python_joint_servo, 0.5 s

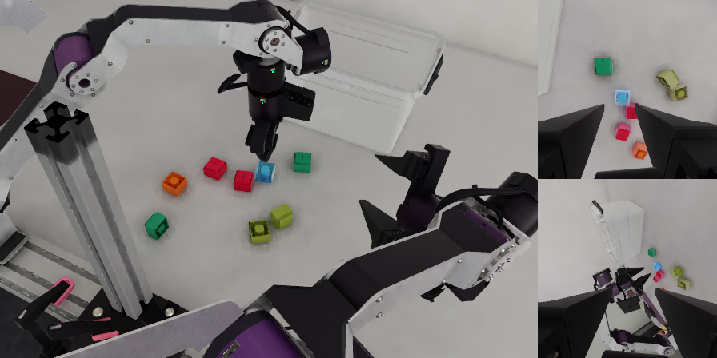R joints -26 62 33 -31 -68 57, 251 -232 203, 56 76 -34, -52 1 -85, 67. L joints -42 138 123 -74 0 32, 350 -20 78, 1 0 -100, -95 -30 -1, 47. Camera -206 -311 735, 57 30 -76, 46 -89 0
right.servo_j([-0.452, 1.080, 0.572, -0.533, -1.182, 0.996])
right.gripper.move(0.067)
left.servo_j([-0.729, 2.414, 2.138, -1.297, -0.002, 0.555])
left.gripper.move(0.047)

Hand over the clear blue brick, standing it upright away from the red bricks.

right.gripper.move(0.068)
left.servo_j([-0.731, 2.414, 2.089, -1.255, 0.006, 0.573])
left.gripper.move(0.052)
